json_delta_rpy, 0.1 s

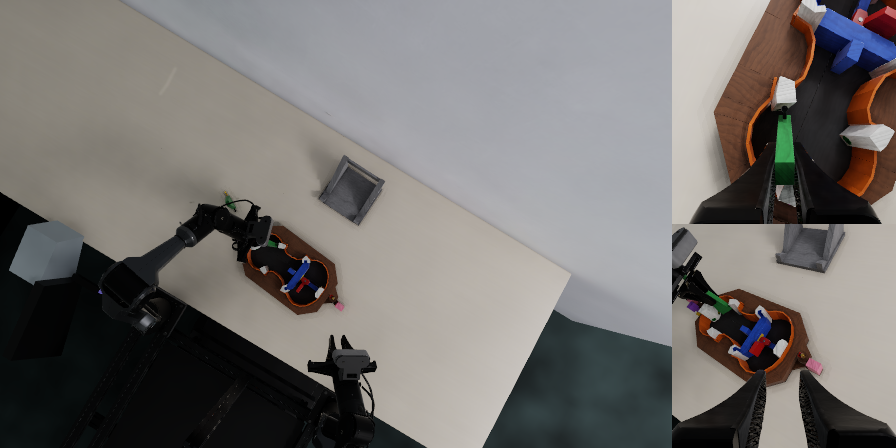R 225 -184 245, 50 48 -72, 42 -86 -28, 24. L 337 133 71, 1 -48 -87, -94 -30 15, 11. Camera 399 -84 1314, 7 5 -100, 50 -86 -1

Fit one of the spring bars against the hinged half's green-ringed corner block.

{"left": {"position": {"x": 0.0, "y": -0.4, "z": -0.2}, "rotation": {"roll": 0.6, "pitch": 0.0, "yaw": 0.1}, "grip": 0.00}}
